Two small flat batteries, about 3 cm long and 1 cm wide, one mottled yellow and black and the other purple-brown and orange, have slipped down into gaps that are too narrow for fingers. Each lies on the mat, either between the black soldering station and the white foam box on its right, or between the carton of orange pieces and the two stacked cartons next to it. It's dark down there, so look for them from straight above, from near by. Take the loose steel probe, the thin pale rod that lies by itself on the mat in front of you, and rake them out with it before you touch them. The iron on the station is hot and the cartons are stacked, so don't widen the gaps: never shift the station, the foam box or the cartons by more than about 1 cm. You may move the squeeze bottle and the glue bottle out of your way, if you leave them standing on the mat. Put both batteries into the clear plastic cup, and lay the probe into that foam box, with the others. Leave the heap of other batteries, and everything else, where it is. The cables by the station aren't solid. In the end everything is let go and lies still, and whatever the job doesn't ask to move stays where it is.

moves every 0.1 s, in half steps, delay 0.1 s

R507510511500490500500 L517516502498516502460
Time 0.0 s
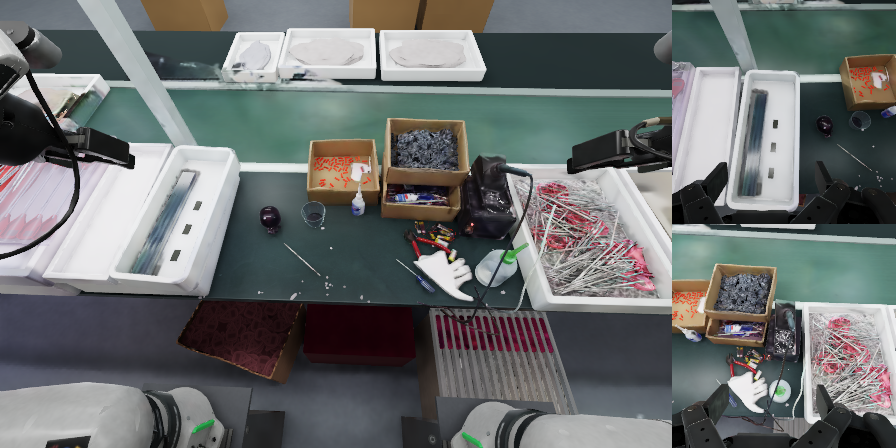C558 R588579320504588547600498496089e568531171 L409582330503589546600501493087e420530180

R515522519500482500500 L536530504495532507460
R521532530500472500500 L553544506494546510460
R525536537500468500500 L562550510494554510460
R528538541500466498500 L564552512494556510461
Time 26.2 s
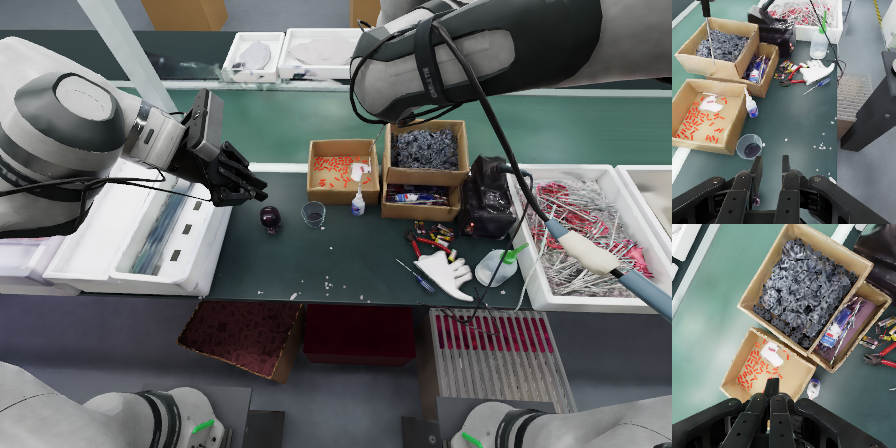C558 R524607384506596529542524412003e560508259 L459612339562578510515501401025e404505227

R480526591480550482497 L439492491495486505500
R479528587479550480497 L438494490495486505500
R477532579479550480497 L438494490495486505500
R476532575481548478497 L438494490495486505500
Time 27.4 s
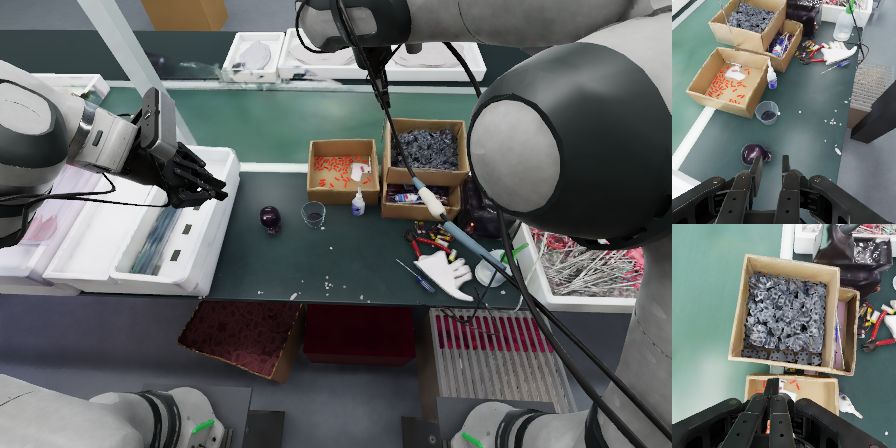C558 R526615404531595502500502400003e546532291 L441611339554582518528503404025e404507218

R472540511496508499497 L488496491494498499500
R471538509496506499497 L490496490494498499500
R470534505 L493496489494498499500
R470530503 L495496489493500497500
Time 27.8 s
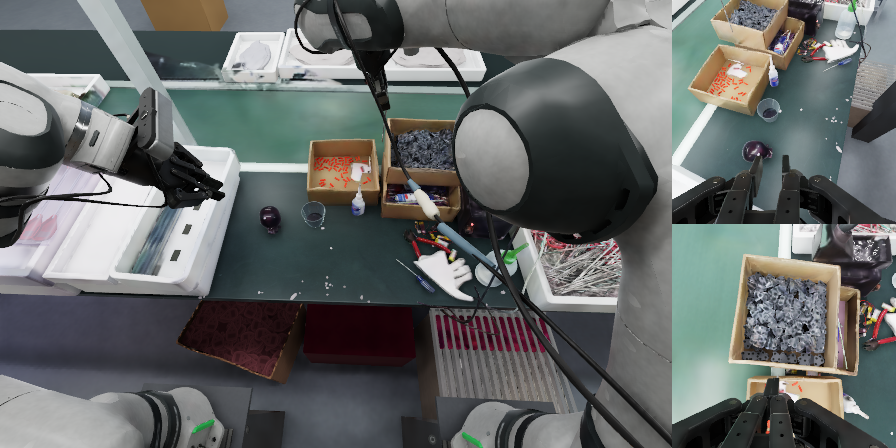C558 R526617405532595500498501400003e545535293 L440611339554582519529503404025e404507217

R471526500 L497498488493500497500
R471524498 L498498490493500497500
R473522498 L496496493
R473522498 L499496496
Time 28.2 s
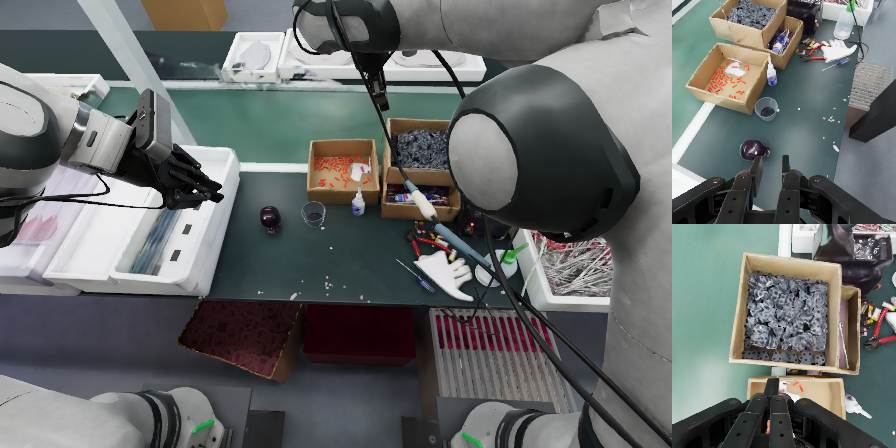C558 R525618405532595499497500400003e544536294 L439611337554582517529501404025e404508217

R479516499 L500496500
R487508499 L503496503
R493502497 L503498505
R497496497 L503498505
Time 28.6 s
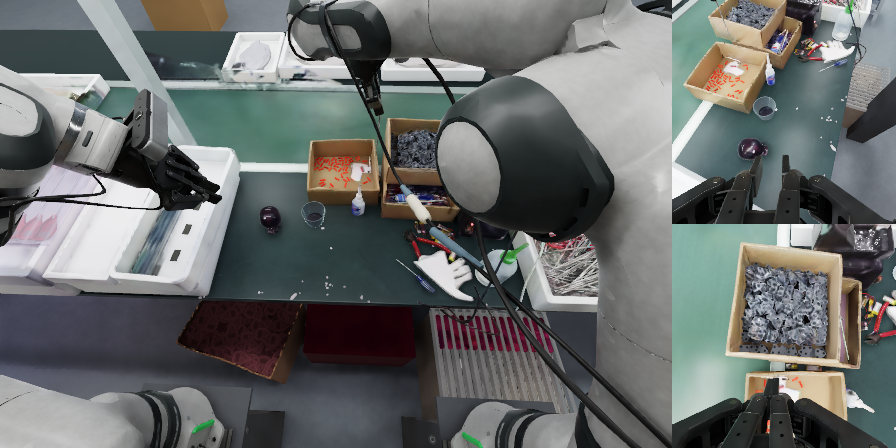C558 R522621406532595499497500400003e543538295 L439611337555582517530500405025e404508216

R499496496 L503498505
R501496496 L503498503
R501498496
R501498496
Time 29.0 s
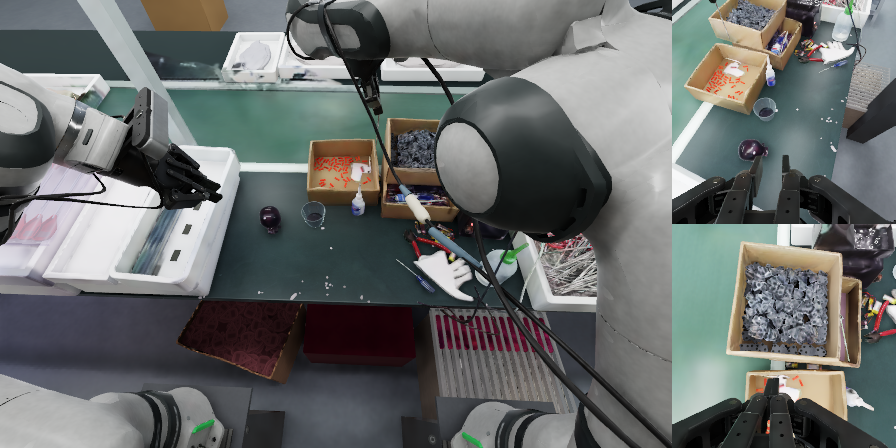C558 R522621406532595499497500400003e543539295 L439610337555582517529500404025e403508216

R503498497
R503498497
R503498497
R503498497
R502498498
R501498496
R501498496
R501498496
R501500496
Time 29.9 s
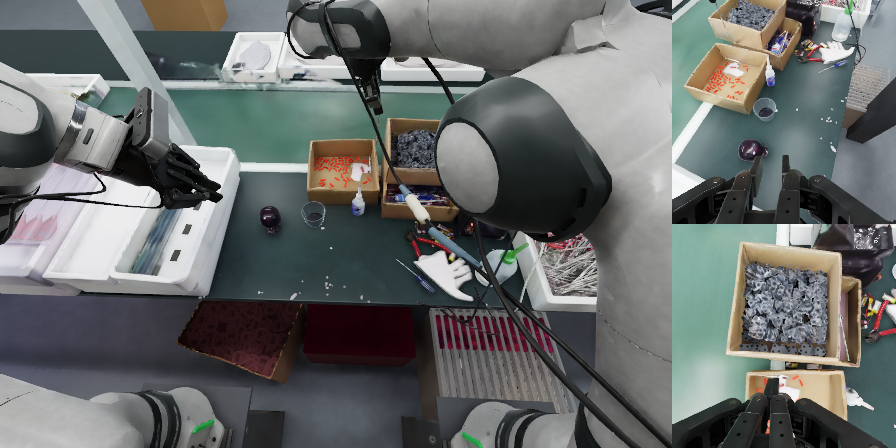C558 R522620406532595499497500400003e543538295 L439611337555582517529500404025e403508217

R501500496
R501502496
hold
hold
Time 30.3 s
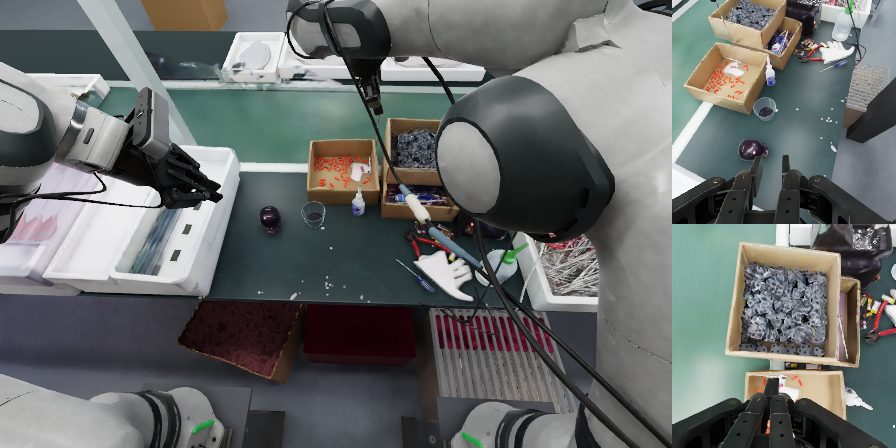C558 R522620405532595498497499400003e543538295 L439611337555582516529500404025e403508217

hold
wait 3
R509504504
R522508505
R526518504
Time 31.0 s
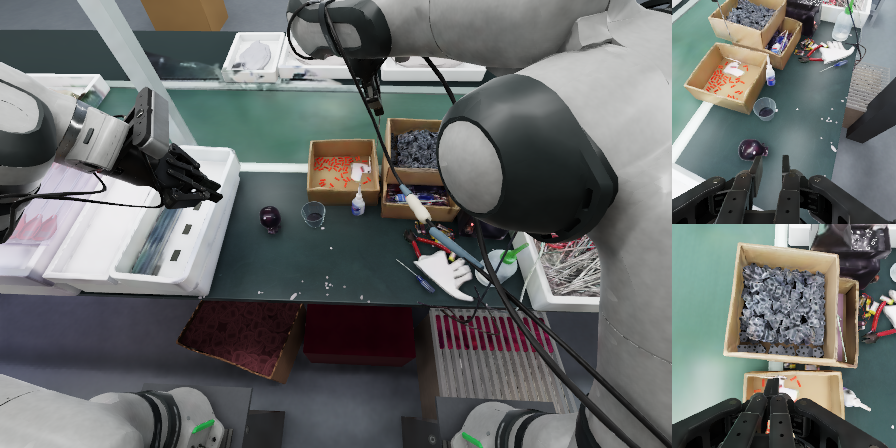C558 R524621405533595498496499400003e543538295 L439611337555582516529500404025e403508217

R524524505
R515550505
R509570504
R505562505
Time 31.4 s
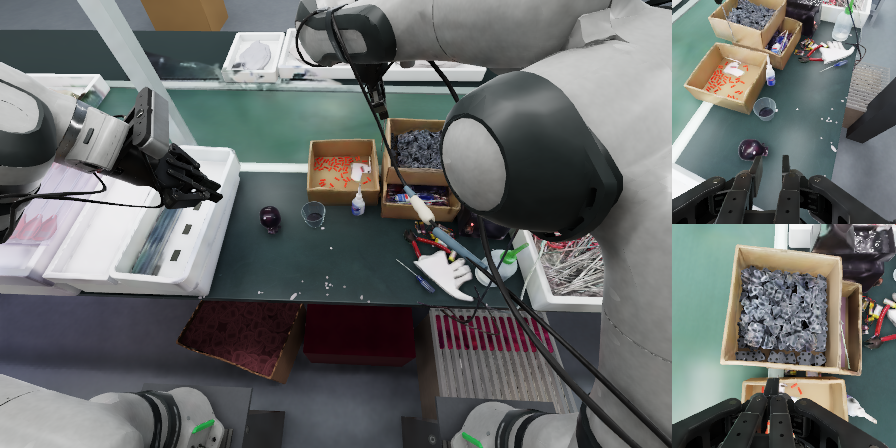C558 R526626405533595498497499400003e544537295 L439611337555582516529500404025e403508217

R502564508
R501562512
R499562515
R500560516
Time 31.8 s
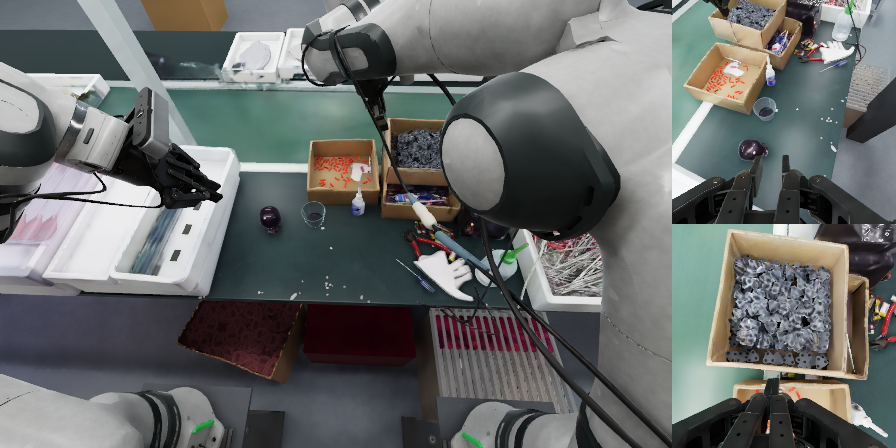C558 R527635403532595498498498400003e544538295 L439611337555582516529500404025e403508217

R498554517
R498546517
R498540517504504501497
R498534517504504501497
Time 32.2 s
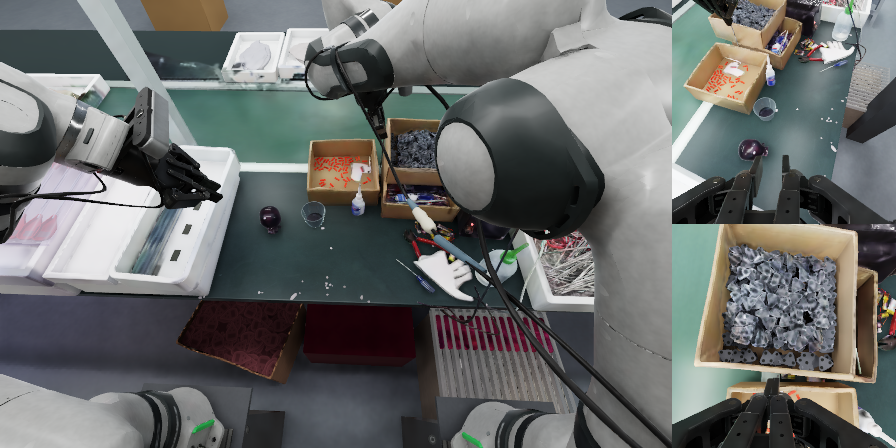C558 R527640404532595497499498400003e544540296 L439611337555582516529500404025e403508217

R498528517504504501497
R498524517
R495526515
R495530515
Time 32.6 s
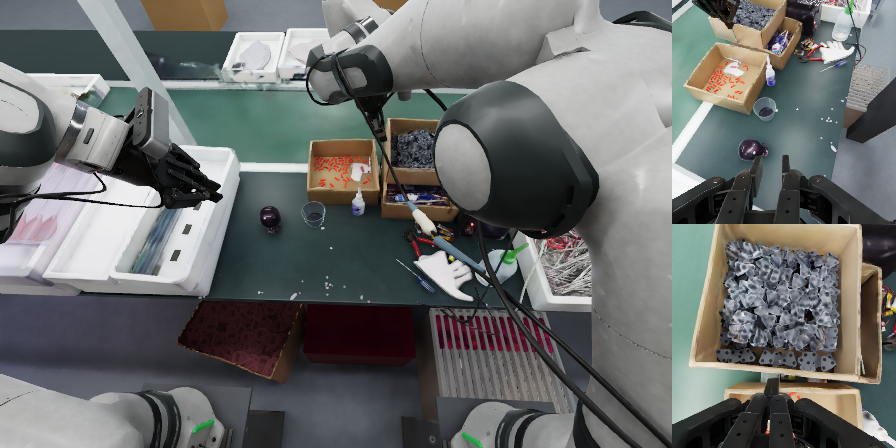C558 R527641404532595498498498400003e543540297 L439611337555582516529500404025e403508217

R495528515
R495524515
R495520515
R495516515
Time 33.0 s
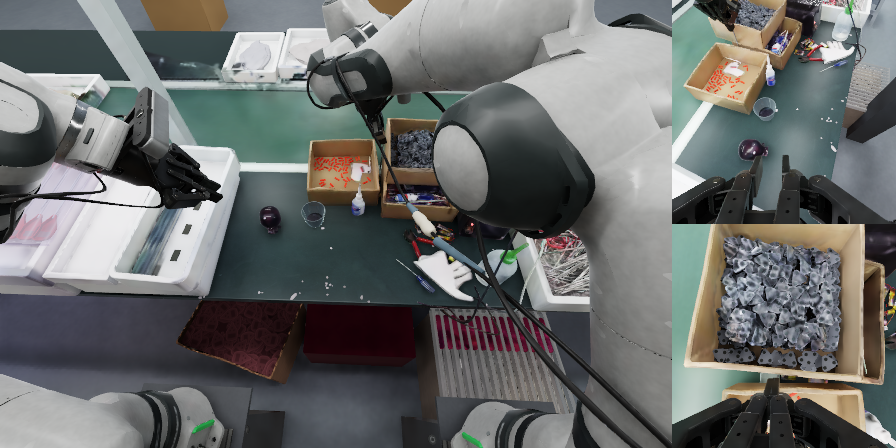C558 R527643404532595498498498400003e543541297 L439611337555582516529500404025e403508217

R497512515
R497508513
R496502511
R496502509
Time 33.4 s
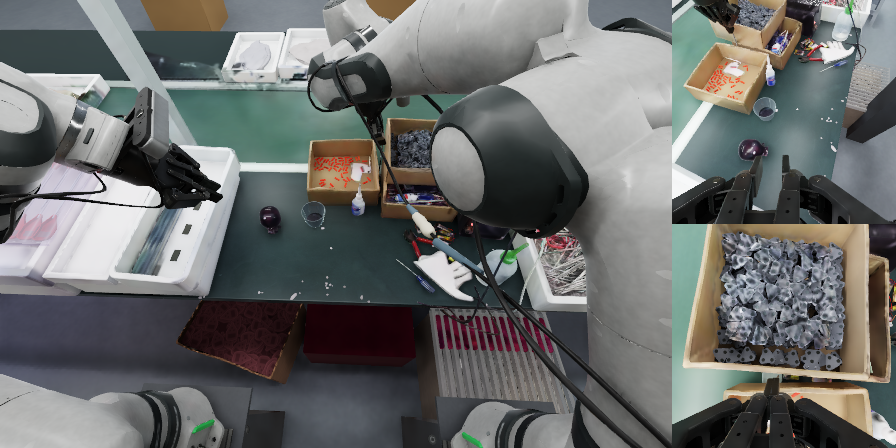C558 R527645404532595498497499400003e543541298 L439611337555582516529500404025e403508217

R498502509
R497502507
R497502505
R499502504
